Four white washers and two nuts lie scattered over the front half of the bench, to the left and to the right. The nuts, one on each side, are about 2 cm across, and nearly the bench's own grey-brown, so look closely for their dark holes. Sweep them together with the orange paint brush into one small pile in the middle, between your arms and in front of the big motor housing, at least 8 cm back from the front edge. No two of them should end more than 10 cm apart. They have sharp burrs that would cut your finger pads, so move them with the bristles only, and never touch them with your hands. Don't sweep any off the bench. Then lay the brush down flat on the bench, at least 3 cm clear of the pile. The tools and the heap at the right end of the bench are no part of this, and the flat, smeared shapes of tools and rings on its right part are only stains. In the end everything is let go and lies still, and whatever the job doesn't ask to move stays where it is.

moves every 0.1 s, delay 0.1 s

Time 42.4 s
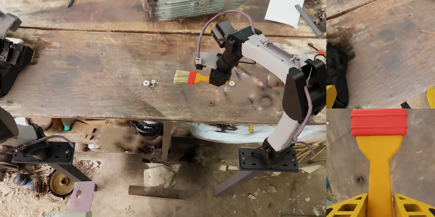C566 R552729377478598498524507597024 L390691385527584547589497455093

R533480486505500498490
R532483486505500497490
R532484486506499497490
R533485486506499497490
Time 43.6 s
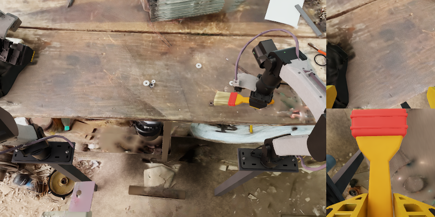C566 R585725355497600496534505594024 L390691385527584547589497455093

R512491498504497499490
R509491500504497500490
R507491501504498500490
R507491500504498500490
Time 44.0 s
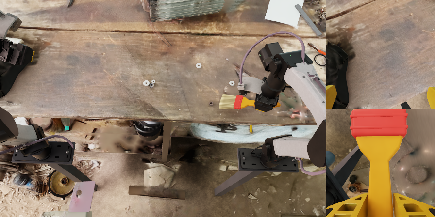C566 R590725352500600496534504594024 L390691385527584547589497455093

R506491500505498500490
R506491501505498500490
R506491501504498501490
R504491503504498501490
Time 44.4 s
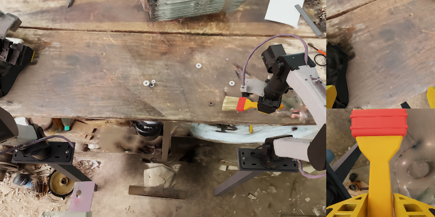C566 R592725350502600496535503594024 L390691385527584547589497455093

R501492504504497502490
R499492505504497502490
R499491505504498502490
R499491505505498502490
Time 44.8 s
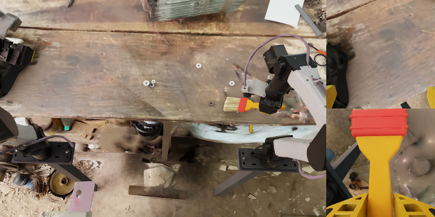C566 R593725350502600495534504594024 L390691385527584547589497455093

R499491505505498502490
R498492505504498502490
R498494505503499501490
R498495505
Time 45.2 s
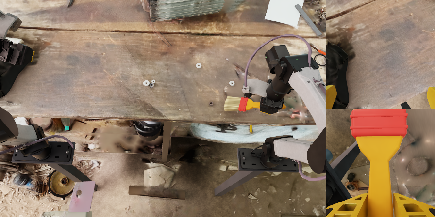C566 R593724350502600497533502594024 L390691385527584547589497455093

R498495505
R498496504
R498497502
R499498501
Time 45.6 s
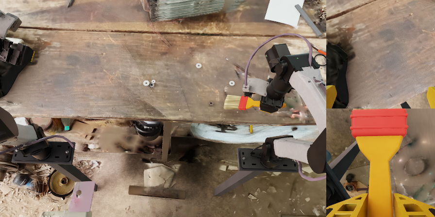C566 R593723351501600499533501594024 L390691385527584547589497455093

hold
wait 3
R499507500
R498513501
R496528499
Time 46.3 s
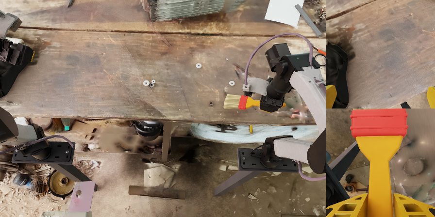C566 R593723351501600500533500594024 L390691385527584547589497455093

R495542497497500499490
R496537492495500498490
R493533492494501498490
R490531496496502498490
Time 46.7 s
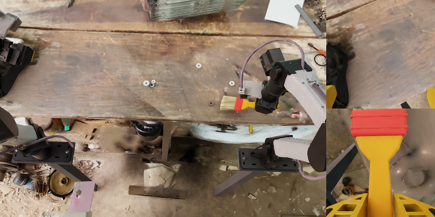C566 R591731353501600502532498595024 L390691385527584547589497455093

R484527498496502498490
R480520497495502498490
R473515500496503498490
R469513504496504497490
